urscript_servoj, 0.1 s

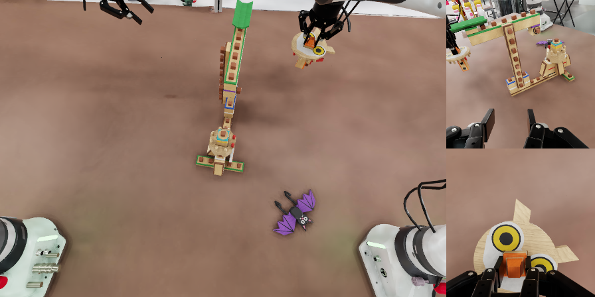R joints 36 31 -22 -93 12 121 34, 643 -303 177, 0 -1 -100, -36 -93 1, 31. L joints 19 47 -43 -76 -27 98 120, 615 222 277, -40 -75 -52, -82 55 -16, 46. Camera 5 1 790, 37 -2 -93, 2 -100 3
servoj([0.6367, 0.5444, -0.3776, -1.6173, 0.2172, 2.1157, 0.5897]) # right
rq_move(169) # right
servoj([0.3368, 0.8270, -0.7443, -1.3201, -0.4635, 1.7048, 2.0887]) # left
rq_move(126) # left

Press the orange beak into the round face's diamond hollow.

servoj([0.6624, 0.1960, -0.3616, -2.0035, 0.1667, 2.2538, 0.2771]) # right
rq_move(255) # right
rq_move(125) # left
